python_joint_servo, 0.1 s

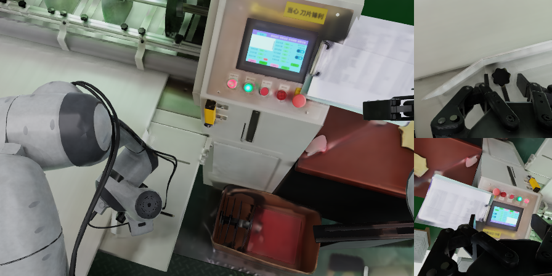R joints -5 -62 -8 -160 -4 126 -10, 349 -302 649, 47 -1 -88, -1 100 -1, 88. L joints 3 56 -3 -130 130 148 -6, 362 275 31, 24 37 -90, 82 -57 -1, 50. Camera 110 16 1098, 41 -2 -91, -5 -100 0
right.servo_j([-0.079, -1.085, -0.132, -2.787, -0.071, 2.198, -0.172])
right.gripper.move(0.088)
left.servo_j([0.051, 0.979, -0.051, -2.272, 2.264, 2.589, -0.103])
left.gripper.move(0.050)

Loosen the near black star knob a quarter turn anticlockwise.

left.servo_j([0.048, 1.010, -0.054, -2.252, 2.269, 2.564, -0.130])
